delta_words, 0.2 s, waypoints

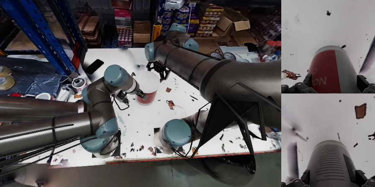R 101 612 467, -29 90 -32, 74 0 -68, 88. L 10 612 368, 29 90 32, -74 0 67, 88. Camera 757, 3 86 51, 100 -3 0

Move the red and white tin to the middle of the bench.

R right 6 away 5 tipaway 0 L left 6 near 7 tipaway 0
